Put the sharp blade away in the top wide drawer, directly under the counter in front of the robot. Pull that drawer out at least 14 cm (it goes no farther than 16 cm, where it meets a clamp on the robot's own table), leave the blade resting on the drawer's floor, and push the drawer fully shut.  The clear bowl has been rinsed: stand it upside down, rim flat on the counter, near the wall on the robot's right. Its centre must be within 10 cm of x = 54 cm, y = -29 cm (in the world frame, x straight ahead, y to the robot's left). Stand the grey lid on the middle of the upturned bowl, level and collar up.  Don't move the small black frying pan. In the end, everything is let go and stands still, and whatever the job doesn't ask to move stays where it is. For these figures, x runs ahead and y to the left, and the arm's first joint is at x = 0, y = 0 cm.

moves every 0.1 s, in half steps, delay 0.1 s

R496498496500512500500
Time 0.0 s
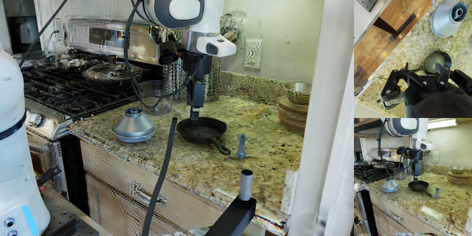C522 R510575439492600505494494600088e425450384

R493494491500522500500
R480490478500550502486
R467484463502572504486
R452482448501586508475
R439482439503594510485
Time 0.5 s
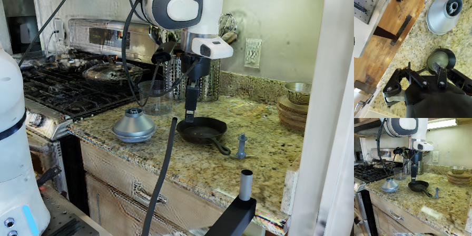C522 R508576436491599506517496599074e424449383

R431482436505598514473
R425484434505600516482
R423486435506600519473
R421488437506598519479
R422498445508598521475
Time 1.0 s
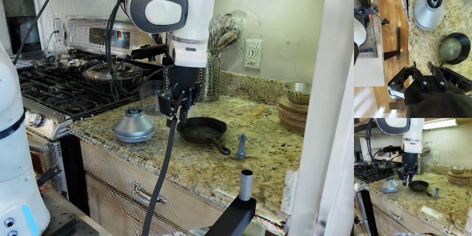C522 R499576424488598513570499572039e413449375

R424506454510598523485
R427520464512598525481
R432532472514596527489
R439548483518596528489
R447562492520596526495
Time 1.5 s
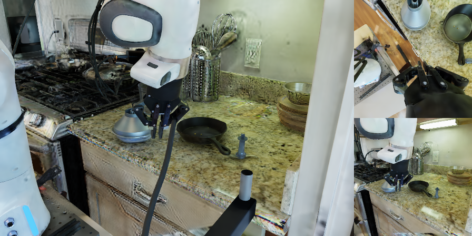C522 R487580416484595526597511521013e403450371

R450574500522594526491
R454582502522594528500
R457588506522586528491
R463592509520578528500
R471592510516562521500
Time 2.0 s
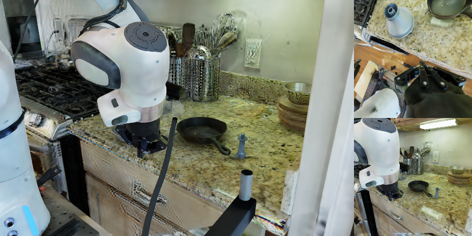C522 R477594417490587549590528468001e408450370

R479594508513550515500
R489594507509538509500
R497596508508532505500
R505586508506524502500
R511576509506518500500
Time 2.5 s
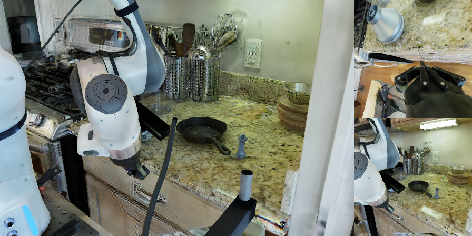C522 R470609420500580560573541446000e427450380

R515560507504512500500
R518544505504508498500
R518526505
R516514505
R516506505
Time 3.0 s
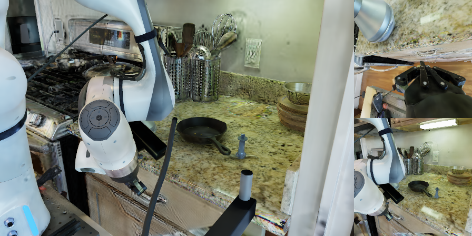C522 R470618420502579561569543442000e440454392

R513500507
R513498507
R511498507
R510500505
R506502502
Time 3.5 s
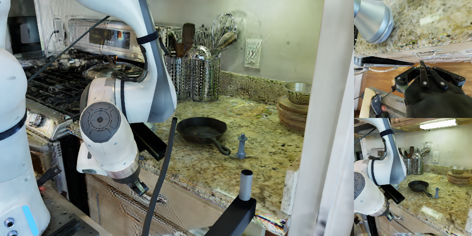C522 R471618421504579562569542441000e441455393

hold
hold
hold
hold
hold
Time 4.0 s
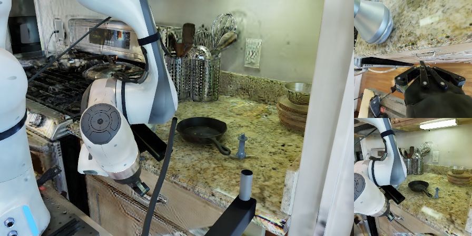C522 R472618421504578562569542442000e442455393

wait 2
R504502504
R505504508
R507506511
R507510511
R507512513
R505514512
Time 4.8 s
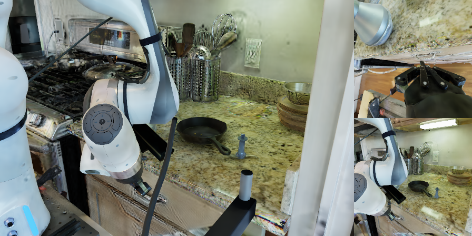C522 R473619422505578562569542441000e443455395

R505514512
R505516514
R505514514
R505514514
R505514516
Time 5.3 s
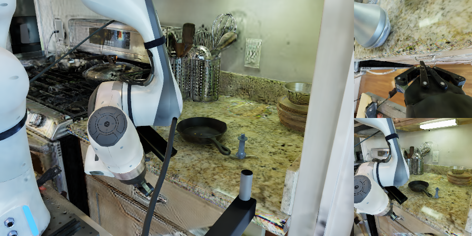C522 R475620424505578562569542441000e445457397

R505514514
R505514516
R505514516
R503514514
R503514516
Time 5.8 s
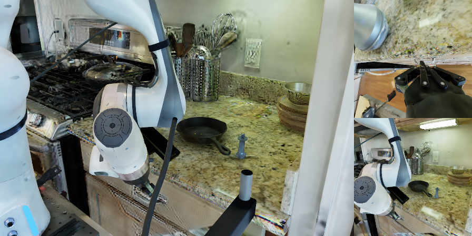C522 R477622426505578562569542441000e447459400

R503514516
R503512514
R505510516
R505510516
R506508519
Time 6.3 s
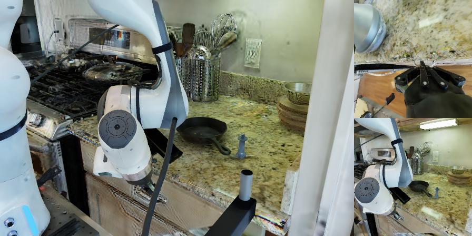C522 R478624428505578562569542441000e449460403

R506508519
R506508521
R506506521
R510506523
R514504527
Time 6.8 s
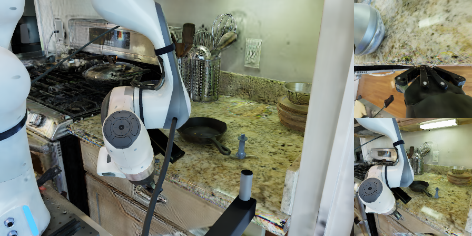C522 R479625430505579562570542442000e450461404

R500500500500500500500
R500500500
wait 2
R500504500
R498510500
R498514502
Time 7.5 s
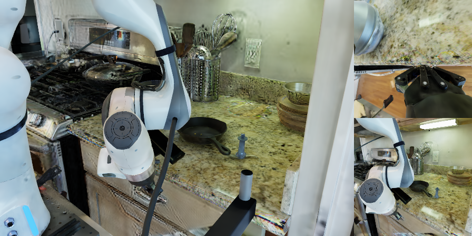C522 R479626430505579561570541442000e451462405

R498518502
R498522502
R498524502
R496524502
R496524502
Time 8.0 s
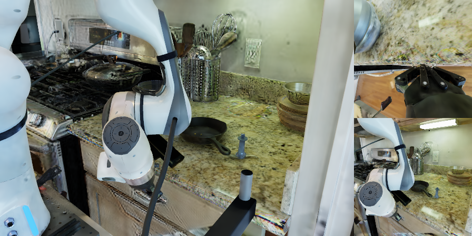C522 R479628430505579562570541442000e453464407

R496524504500500504500
R500500500500500500500
hold
R500498500
hold
R495498494
R487500487498498502500
R474500470496498504500
R462502455494496505500
R447502437493496507500
R434504422491494509500
R425504411489494511500
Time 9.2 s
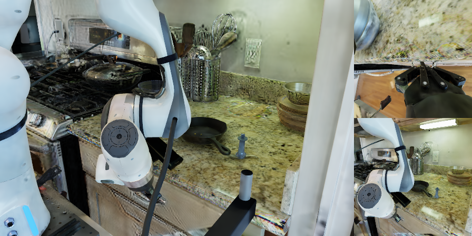C522 R478629428505578562570541442000e454464407

R421506407487494513500
R425506413487494513500
R432506420487494511500
R442506431487494509500
R447506439489494509500
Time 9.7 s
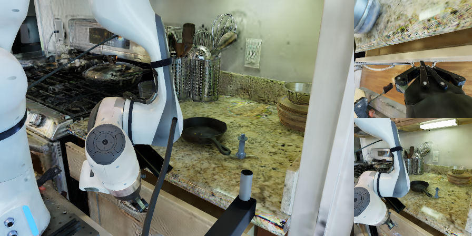C522 R470629418501580560569543442000e454463404

R456496448489494507500
R462484453489494507500
R478460456487494507500
R491434461486496505500
R509414465480496504500
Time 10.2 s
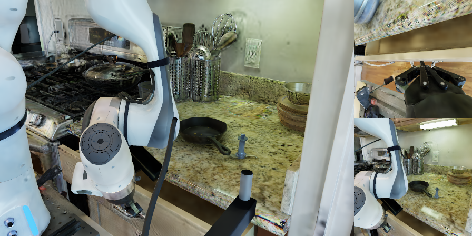C522 R466628413497582557570542443000e451461400

R524398474476496502500
R531396485476496500500
R535400493478496496500
R533414495480498494500
R531426493482500495500
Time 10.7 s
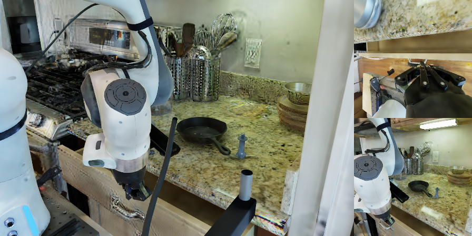C522 R472615407491590543572536441000e434451385

R551444486479500492500
R574456478473500490500
R596472478469500487500
R614482485469500487500
R613496489473502490500
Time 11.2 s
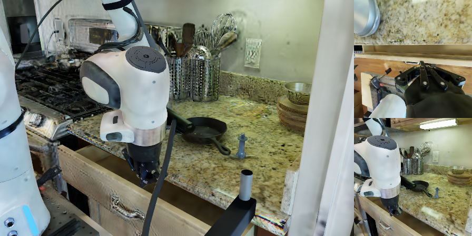C522 R482607406493595531575526439000e424449381

R607512491475502492500
R577534488478502496500
R553550488482500499500
R533560489486500501500
R525564490490500501500
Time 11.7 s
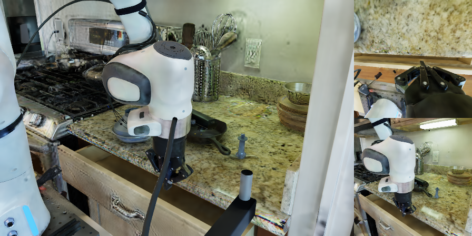C522 R495610405496598520576516437000e433451386

R515552485492500501500
R508540479
R497522466
R487506459496500498500
R476500448
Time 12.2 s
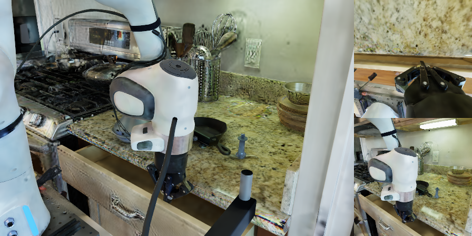C522 R494618402493598516575516436000e444455390

R463496439
R457494434494498498500
R453492432
R457488440
R462486449
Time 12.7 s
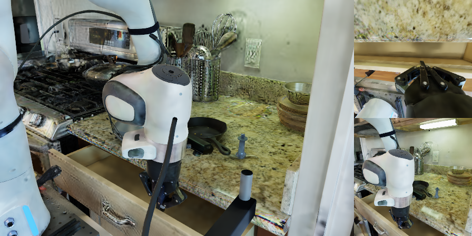C522 R489619394492599514575516436000e443455388

R471486459498498498500
R481486468
R488486479
R493486483
R495486488
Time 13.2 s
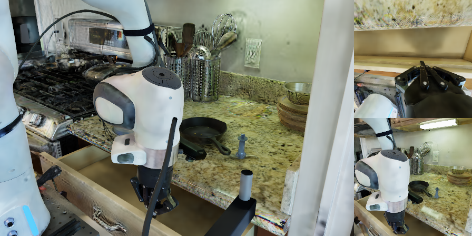C522 R485619390491599514575516435000e442454387

R495486488
R495486488
R495486488
R497490490
R499494494
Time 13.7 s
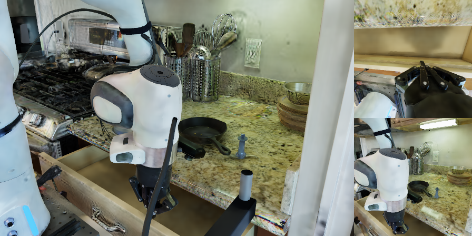C522 R485618389492599514576515437000e440453386

R500498496
hold
hold
hold
R504488502
R508476505
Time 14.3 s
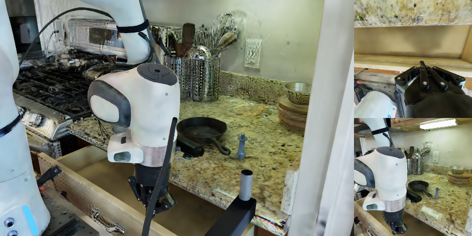C522 R485617388492599514576515437000e438452384

R517444517498502498500
R524412530500502498500
R536380545498492496514
R548356552495484494514
R560342553491476489528
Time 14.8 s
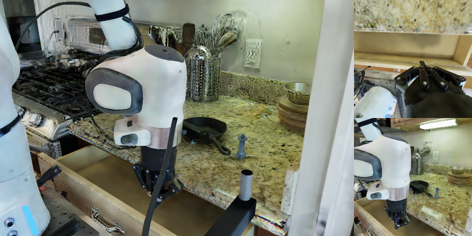C522 R489608390493599510579512440007e427450380

R568338556487470487518
R581356563487468489529
R589378570487466491521
R605418585490468497521
R618452600494468501512
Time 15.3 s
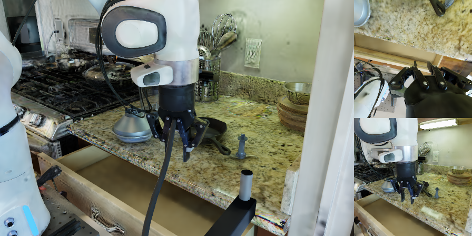C522 R502582399502600502590499457042e407449378

R631482617496468506517
R640504626497464510509
R646516630497464512507
R649522635499464512500
R646524632499466510500
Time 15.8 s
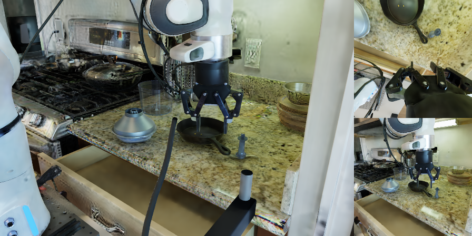C522 R523575414505600500597496475060e423449383

R638526630499466510500
R600542605499474510500
R566558580499482510500
R533570559499488510500
R516574546499492508500
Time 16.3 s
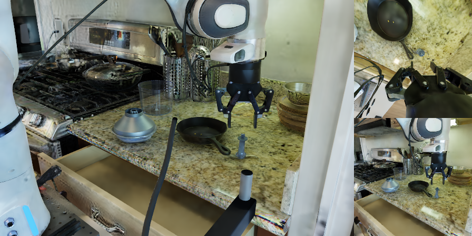C522 R542580427503600499599497488060e443455390

R510564543502494504500
R508556543502494502500
R508544543504494502500
R506534543504494502500
R507524541504496502500
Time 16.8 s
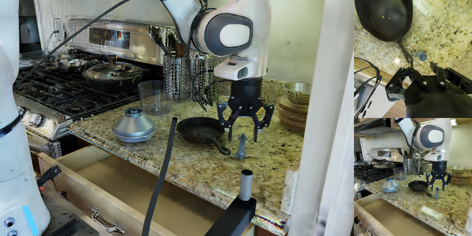C522 R543589427501600499599499490060e450458393

R507516541
R507512541
R507512541
R507512541
R505512539
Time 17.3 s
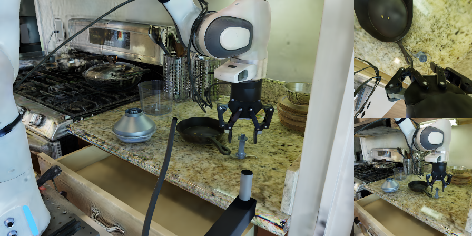C522 R543590428501600499600499490060e451459393

R504510528
R502506518
R501502508
hold
R496496498
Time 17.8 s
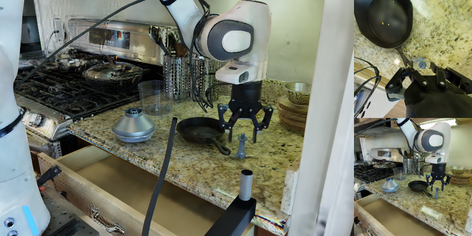C522 R544592433500600500600500491060e453460395

R496496496
R496496496
R496496496
R496496496
R496496496
R496496496
R496496496
R496496498
R494496498
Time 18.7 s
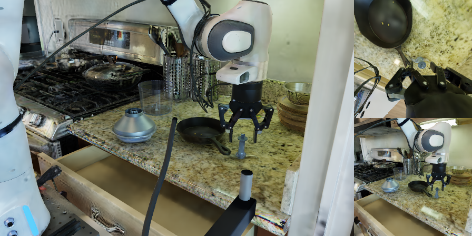C522 R545592433500600500600500491060e453460395

R494498500
R494498500
R494500500
R494500500
R494500498
hold
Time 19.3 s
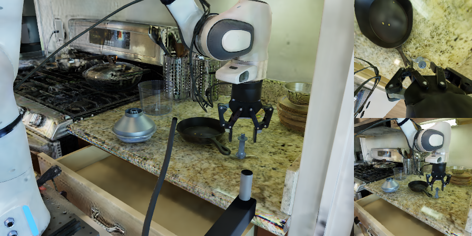C522 R544592433500600500600500491060e453460395

hold
hold
hold
hold
R502500500500500500460
R502500500500500500460
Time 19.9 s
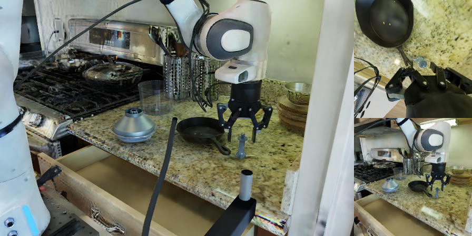C522 R544592432500600500600500491058e453460395

R502500502500500500460
R502500502500500500460
R502500502500500500463
R502500500500500500473
R502500500500500500473
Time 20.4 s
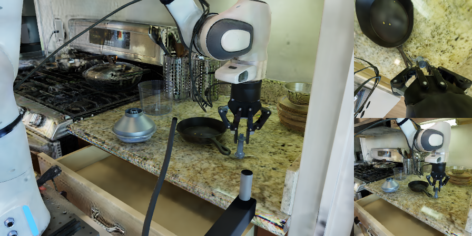C522 R544592432500600500600500491026e453460394

R502500500500500500473
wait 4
R504488502
R506476502
R512446503
R516420505
R510410501498488500490
R502412494500478500490
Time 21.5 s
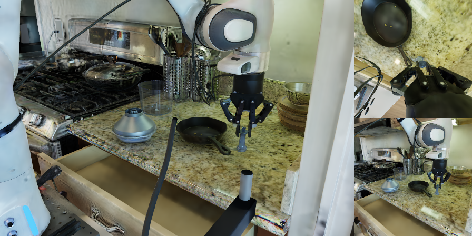C522 R545585433499600500600501492026e450459394

R482440478500452500490
R463466465500430500490
R448488456500414500490
R434500450500408500490
R428502450500404500490
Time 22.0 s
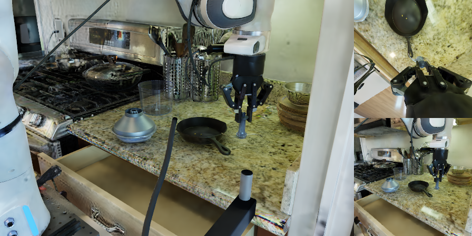C522 R542575428499600499596501528026e443455390

R430500450502402498490
R432498450504402496490
R434498450504402494490
R432498448504402494490
R432500446504400494490
